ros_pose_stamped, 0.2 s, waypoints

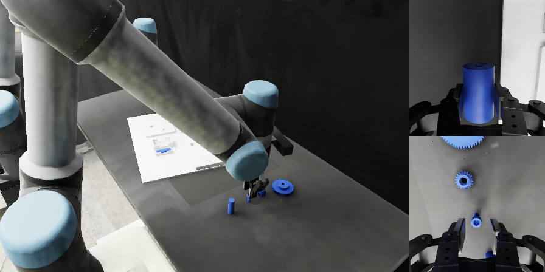R 484 -280 56, 0 0 -100, -31 -95 0, 27. L 515 320 62, 0 0 -100, -31 -95 0, 31. Camera 19 -702 660, 49 66 -57, 81 -59 0
right_pose: {position: {x: 0.4841, y: -0.2798, z: 0.0559}, orientation: {x: 0.988, y: -0.157, z: -0.001, w: 0.001}}
right_gripper: {position: 0.0267}
left_pose: {position: {x: 0.5149, y: 0.3199, z: 0.0618}, orientation: {x: -0.988, y: 0.155, z: 0.000, w: 0.001}}
left_gripper: {position: 0.0306}

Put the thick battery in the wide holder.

right_pose: {position: {x: 0.4838, y: -0.2803, z: 0.0556}, orientation: {x: 0.987, y: -0.158, z: 0.000, w: 0.002}}
right_gripper: {position: 0.0266}
left_pose: {position: {x: 0.5127, y: 0.3114, z: 0.0721}, orientation: {x: -0.988, y: 0.153, z: 0.000, w: 0.002}}
left_gripper: {position: 0.0003}
